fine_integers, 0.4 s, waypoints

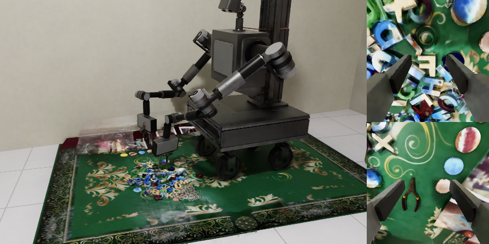R 460 -283 113, 0 0 -100, 35 -94 0, 55. L 423 -54 62, 5 -21 -98, -96 -27 1, 41. Camera 904 1614 945, -32 -88 -34, -94 34 0
45990,-28273,11300,30900,5504,60,5453,42318,-5369,6202,23826,-18092,2556,4134

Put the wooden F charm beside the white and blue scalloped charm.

45792,-28443,11142,30916,5403,69,5380,42643,-5061,4002,23922,-18027,2509,4134
